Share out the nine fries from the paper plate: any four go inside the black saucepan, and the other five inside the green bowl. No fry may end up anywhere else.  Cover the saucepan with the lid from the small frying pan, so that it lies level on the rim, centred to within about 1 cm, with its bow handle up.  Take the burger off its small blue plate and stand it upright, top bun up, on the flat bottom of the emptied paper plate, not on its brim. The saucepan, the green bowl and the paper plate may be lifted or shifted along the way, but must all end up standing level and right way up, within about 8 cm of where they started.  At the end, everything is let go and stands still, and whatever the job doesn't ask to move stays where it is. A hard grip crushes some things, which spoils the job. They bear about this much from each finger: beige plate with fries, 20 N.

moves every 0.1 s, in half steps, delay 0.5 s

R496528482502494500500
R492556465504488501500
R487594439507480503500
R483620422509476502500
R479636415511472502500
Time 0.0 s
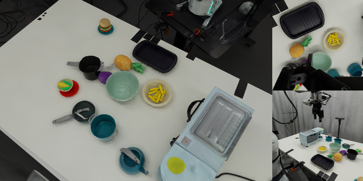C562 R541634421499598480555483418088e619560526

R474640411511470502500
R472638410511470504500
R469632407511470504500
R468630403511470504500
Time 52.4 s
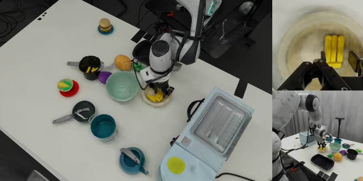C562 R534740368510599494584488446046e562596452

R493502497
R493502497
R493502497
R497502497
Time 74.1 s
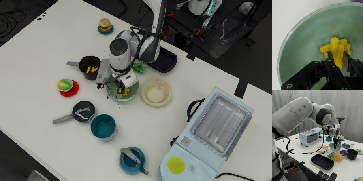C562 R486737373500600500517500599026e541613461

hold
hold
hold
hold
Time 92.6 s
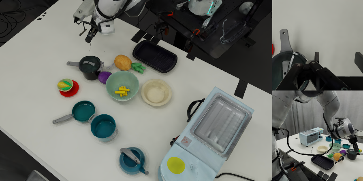C562 R443707438456589513536504593071e552582477

R548516623486504464500
R539528592487504470500
R531534565490502475500
R520532533492500483500
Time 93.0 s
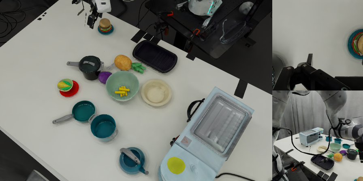C562 R449707465479597507543503590088e551576494

R511528514493498487500
R502516500494496493500
R497506497495494497500
R497498495496494499500
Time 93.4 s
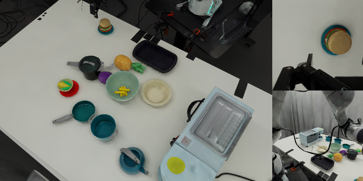C562 R454710484495600503548500588088e550575502

R497494497496496499500
R498494498496496499500
R498494500496496499500
R498496500
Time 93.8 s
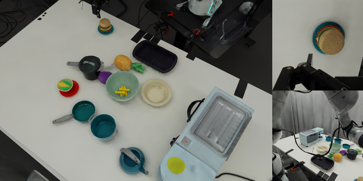C562 R456714486500600502549498587088e548577503

hold
hold
hold
hold
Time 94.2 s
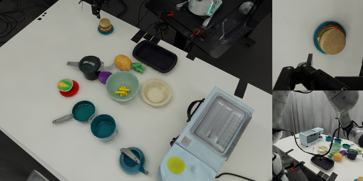C562 R456714485500600501548499588088e548577503

hold
hold
hold
R493524508
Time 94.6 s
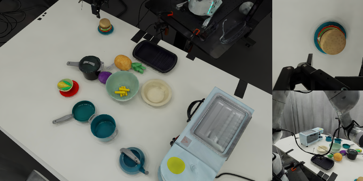C562 R455714485500600500547500588088e547577504

R485548514
R483576514
R480596511
R481600506
R482596504
R482578504
R480562504503498505500
R489544505503498505500
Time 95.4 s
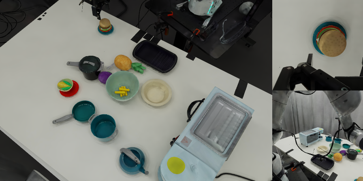C562 R456719486502600500548499588088e545580504

R495532507503496505500
R497520507504496507500
R495512507504496507500
R495506507503496505500
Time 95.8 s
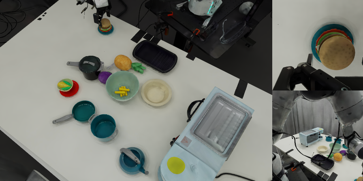C562 R456732486503600499548500588088e538587504

R497504507505498505500
R497504507505498505500
R497504507505498505500
R499504506505498505500
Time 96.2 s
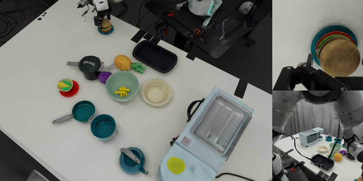C562 R456736486503600498548500588088e536589504

R501504504
R502504502
hold
hold
hold
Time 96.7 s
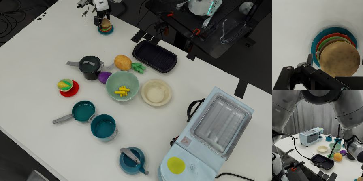C562 R455736487502600499547500588088e536590504

hold
hold
hold
hold
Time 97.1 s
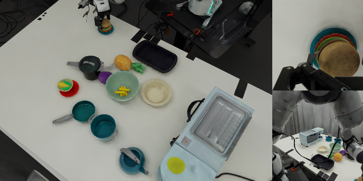C562 R455737487500600500547500588088e536590503

R500498500500500500460
R500498500500500500460
R500498500500500500460
R500498500500500500460
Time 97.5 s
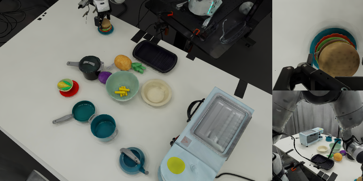C562 R455737487500600500547499588088e536590503

R500498500500500500460
R502502500500500498460
R502502500500500498460
R502502500500500498460
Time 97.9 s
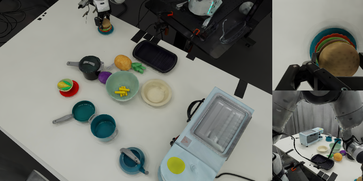C562 R455737487500600500547499588067e536590503

hold
hold
hold
hold
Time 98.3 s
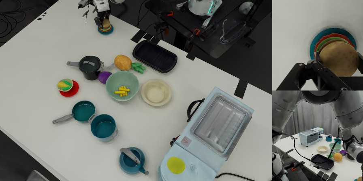C562 R455737487500600500547500588063e536590503

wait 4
R506476501
R511452502
R508408498
R505366497
R509334486
R519320475
R550350431
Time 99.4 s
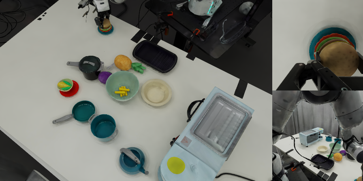C562 R456737487501600501547499588063e537588503

R579388394
R603436362
R614468348
R615482345
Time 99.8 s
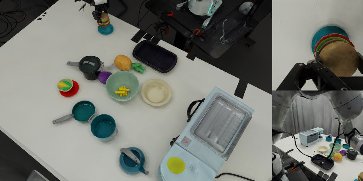C562 R454722487502600502547498588063e542582503

R610486349
R602484352497502507490
R597482354495502507490
R593480356496502509490
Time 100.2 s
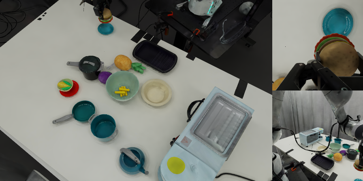C562 R465706468502600501546498589063e554573499

R591480357496502509490
R589482355498502509490
R587484356498502509490
R584484352498502509490
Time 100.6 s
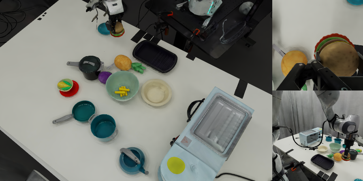C562 R479707447504600502546497589063e559571493

R579486347497502507490
R576488344497502507490
R576494342
R575498340
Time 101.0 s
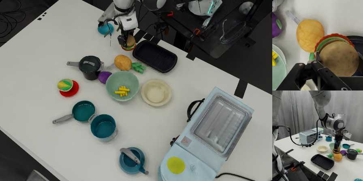C562 R495707424504600501546497589063e563570486

R575500338
R567524348
R561546357
R536582394
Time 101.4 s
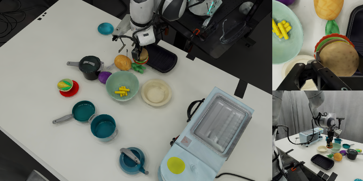C562 R512705398501600501546499589063e566572478

R515610427
R494626456
R481632469
R480614474495502503490
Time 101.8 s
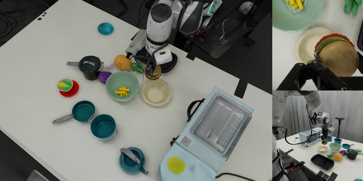C562 R525706379501600501546499589063e566576470

R482594473493500504490
R486564472493500506490
R488540472493500506490
R490518484495500507490
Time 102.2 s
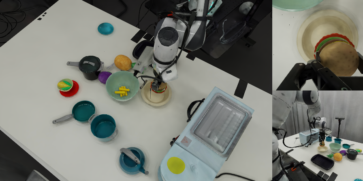C562 R530721371502600503547497588063e562586460

R493504495495500507490
R493498495495500507490
R493498495495500507490
R493498495495500505490
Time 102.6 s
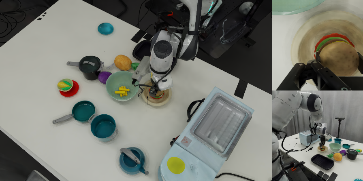C562 R530736371503600503547496588063e558595455

R493498495495500505490
R493498495495500505490
R493498495495500505490
R495498497495500505490
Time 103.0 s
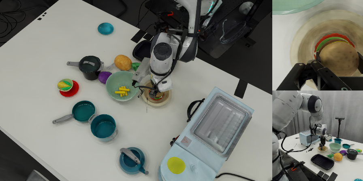C562 R530738371503600503547496588063e558597454

hold
hold
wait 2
R500496502
R500496502
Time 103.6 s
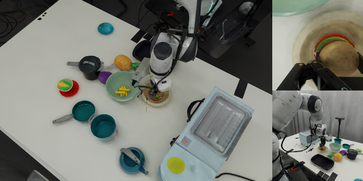C562 R529738370502600501548498588063e558597454

R500496502
R500496502
hold
R500496502500500500525
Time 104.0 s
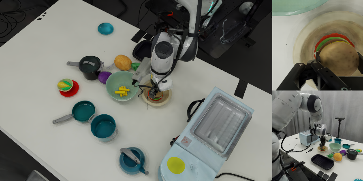C562 R529738370501600500547500588063e559596454

R500496502500500500525
R500498500500500500525
R502498500500500500519
R502498500500500500511
hold
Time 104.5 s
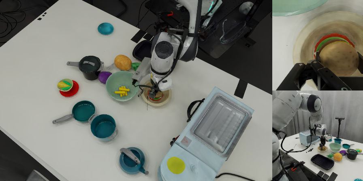C562 R529738370500600500548500588063e559596454

hold
hold
hold
hold
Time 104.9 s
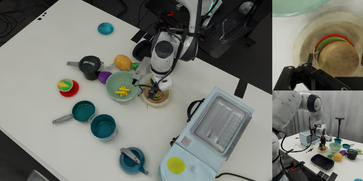C562 R529737370500600500548500588088e559596454

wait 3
R501478504
R504454507
R507418511
R509390514
R510376518
R511372520
R513394520503500493500
R512416518503500493500
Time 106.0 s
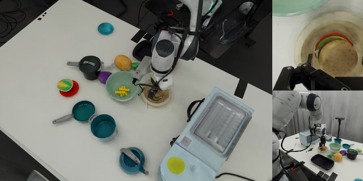C562 R528733370499600499547501588088e560592456

R514444515502498491500
R513464511500498492500
R510482508500496492500
R510492506500496492500
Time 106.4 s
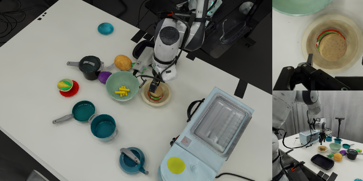C562 R528715371497600499548502588088e564584461

R509496504500496492500
R509498504500496492500
R507496503500496492500
R507496503500496492500
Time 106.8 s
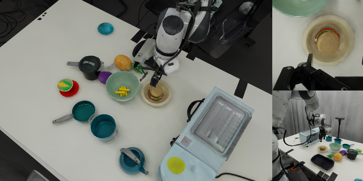C562 R529708372496600500548502587088e567579465

R504496501500498492500
R502496500
R502496498
R499498496
